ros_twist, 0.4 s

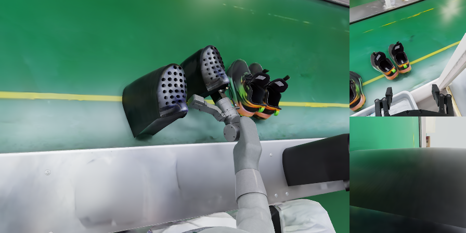R 601 -504 40, 95 14 -28, 29 -2 96, 70. L 261 434 356, 77 -28 -57, -37 -93 -4, 70. Camera 157 203 926, 26 -51 -82, -16 -86 49

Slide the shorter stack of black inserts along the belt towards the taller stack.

right_twist: {linear: {x: -0.001, y: 0.038, z: 0.002}, angular: {x: 0.01, y: 0.01, z: 0.05}}
right_gripper: {position: 0.070}
left_twist: {linear: {x: 0.000, y: 0.000, z: 0.000}, angular: {x: 0.00, y: 0.00, z: 0.00}}
left_gripper: {position: 0.070}
